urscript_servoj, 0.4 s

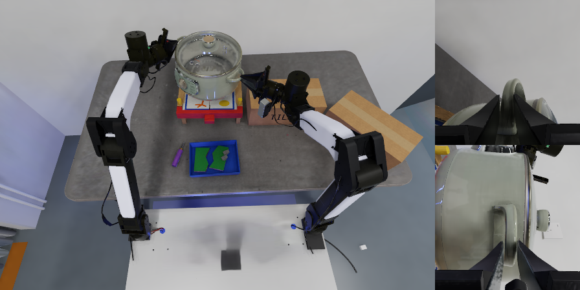R joints 15 95 62 34 -43 -89, 441 -72 292, 54 84 -2, 3 0 100, 12. L joints -5 121 114 -8 28 -64, 621 168 298, 80 -53 -27, 4 -40 91, 13. Camera -117 22 862, 47 0 -88, -3 -100 -2
servoj([0.2545, 1.6498, 1.0835, 0.5939, -0.7558, -1.5537]) # right
rq_move(221) # right
servoj([-0.0848, 2.1165, 1.9968, -0.1389, 0.4861, -1.1096]) # left
rq_move(217) # left

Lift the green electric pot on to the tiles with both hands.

servoj([0.2588, 1.6509, 1.0812, 0.6029, -0.7578, -1.5562]) # right
rq_move(255) # right
servoj([-0.0809, 2.1218, 2.0005, -0.1499, 0.4878, -1.1017]) # left
rq_move(255) # left
